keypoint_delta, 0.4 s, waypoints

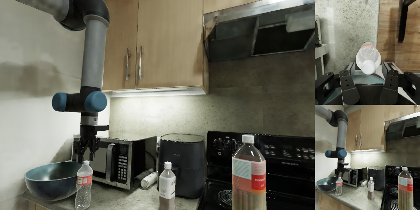R -318 198 718, 0 100 0, -37 0 -93, 51. Camera 412, 0 -8 100, 100 -3 0

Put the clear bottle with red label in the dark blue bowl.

R500514500497500496501500504
